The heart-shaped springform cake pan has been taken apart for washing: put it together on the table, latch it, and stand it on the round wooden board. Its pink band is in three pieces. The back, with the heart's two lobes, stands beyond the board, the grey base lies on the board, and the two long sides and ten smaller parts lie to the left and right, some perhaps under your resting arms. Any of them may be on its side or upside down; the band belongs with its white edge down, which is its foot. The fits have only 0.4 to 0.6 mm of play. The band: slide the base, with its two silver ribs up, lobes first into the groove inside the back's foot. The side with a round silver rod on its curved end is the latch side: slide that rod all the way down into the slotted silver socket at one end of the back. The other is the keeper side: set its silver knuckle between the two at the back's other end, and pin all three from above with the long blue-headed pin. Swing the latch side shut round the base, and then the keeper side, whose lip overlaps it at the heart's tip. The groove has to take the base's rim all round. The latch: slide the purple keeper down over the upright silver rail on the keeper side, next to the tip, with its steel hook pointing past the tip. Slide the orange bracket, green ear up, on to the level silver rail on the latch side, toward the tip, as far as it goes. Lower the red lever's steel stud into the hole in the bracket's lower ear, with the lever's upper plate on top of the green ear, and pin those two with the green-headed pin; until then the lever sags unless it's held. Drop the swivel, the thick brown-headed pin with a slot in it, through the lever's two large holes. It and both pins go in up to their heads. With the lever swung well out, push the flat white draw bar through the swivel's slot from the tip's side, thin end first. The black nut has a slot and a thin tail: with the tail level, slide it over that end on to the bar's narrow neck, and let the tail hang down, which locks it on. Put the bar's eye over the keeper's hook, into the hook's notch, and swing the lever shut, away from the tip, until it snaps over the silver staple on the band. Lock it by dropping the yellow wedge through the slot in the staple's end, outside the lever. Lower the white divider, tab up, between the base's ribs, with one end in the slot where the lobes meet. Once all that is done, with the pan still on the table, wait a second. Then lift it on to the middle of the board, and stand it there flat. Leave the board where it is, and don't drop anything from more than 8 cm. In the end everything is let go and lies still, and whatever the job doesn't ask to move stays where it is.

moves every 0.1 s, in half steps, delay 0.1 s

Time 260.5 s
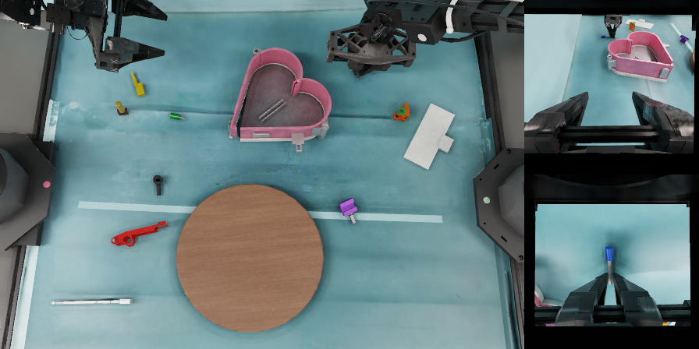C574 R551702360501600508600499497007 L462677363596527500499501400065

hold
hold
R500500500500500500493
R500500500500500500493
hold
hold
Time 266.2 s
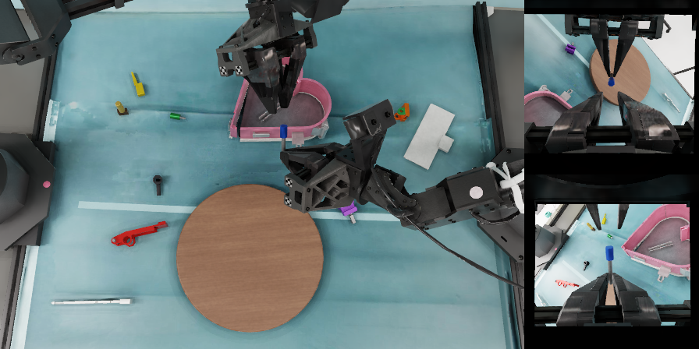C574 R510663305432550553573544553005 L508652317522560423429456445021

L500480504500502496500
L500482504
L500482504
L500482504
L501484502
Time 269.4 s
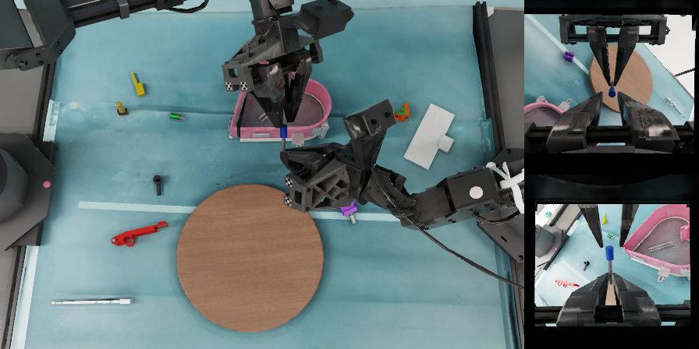C574 R510663305431550553573544553005 L511654312524559423427458446021

L497504490
L497504490
L497506490
L497506490
L498504492
L500502496
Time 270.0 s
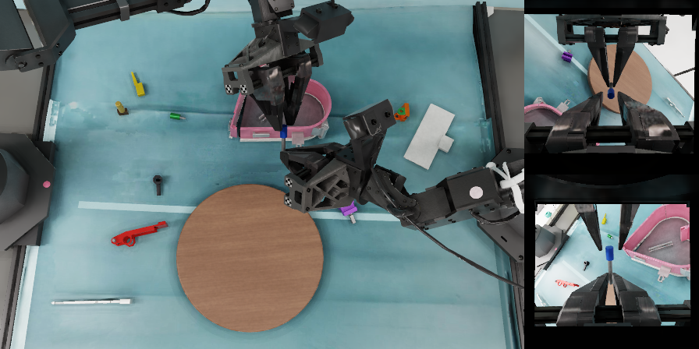C574 R510663305431550553573544553005 L510655312523559422427457446021

hold
hold
hold
hold
L500502500500500500479
L500502500500500500479
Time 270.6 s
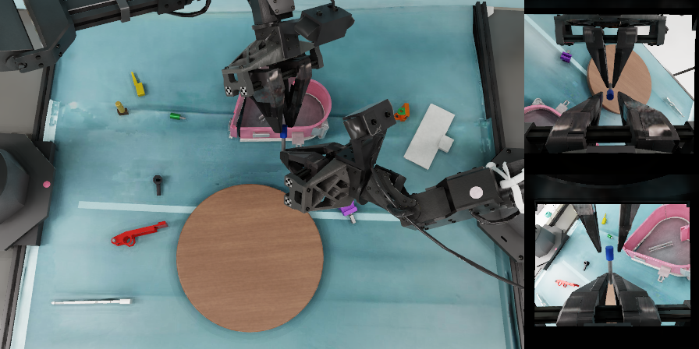C574 R510663305431550553573544553005 L510655311523559422427457447015

L500502500500500500491
L500500500500500500491
L500502500500500500491
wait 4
R500500500500500500514
R500500500500500500509
R500500500500500500506
hold
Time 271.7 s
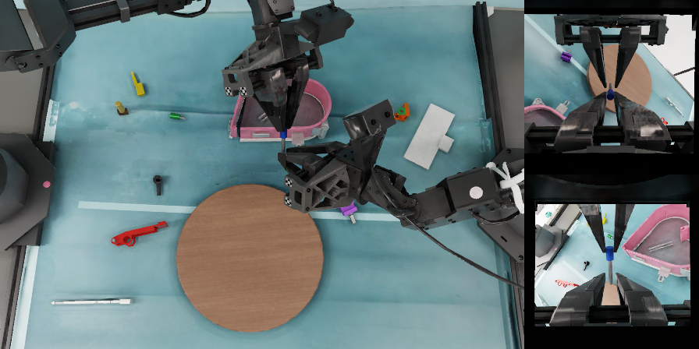C574 R510663305431550553573544553014 L510655311523559422427457447010

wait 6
R513490489
R528480479
R538468468
R544468462
R544478480501492497540 L496504520507500501491
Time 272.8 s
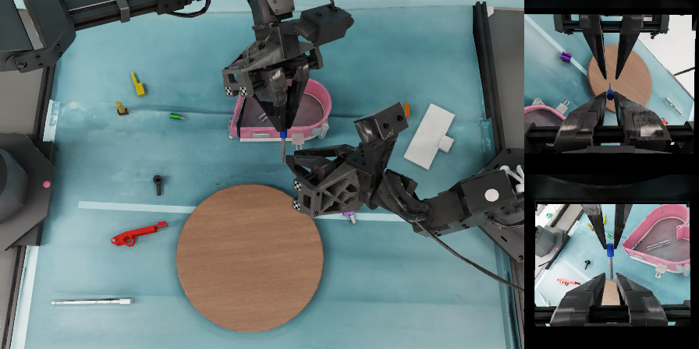C574 R513660302432550553573544552014 L510655311523559422427457447010

R544488498499486494540 L493510539516502501491
R548496516500478491537 L490516565525502501491
R552500528502474490518 L488520584531502500491
R545504527502478490507 L489520581527500500491
R543506532503476492500 L488520584529500499491
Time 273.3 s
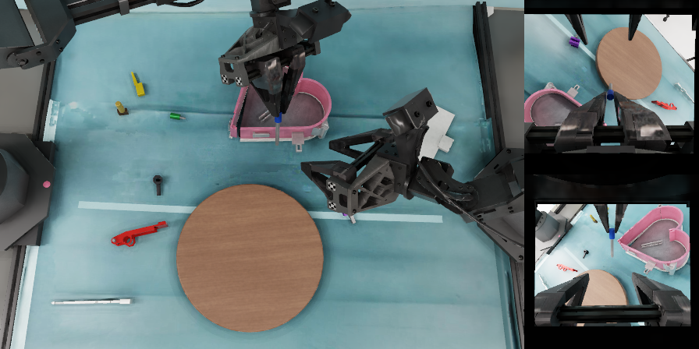C574 R522657303428553544567539563064 L508658319520569431425465443010

R547512537504472491500 L487522587531500500491
R546512538504474491500 L489522581530500501491
R545516545507474492500 L489524586530500501491
R543522550508472494500 L487524589534500501491
R540524549506476495500 L487522587531500500491
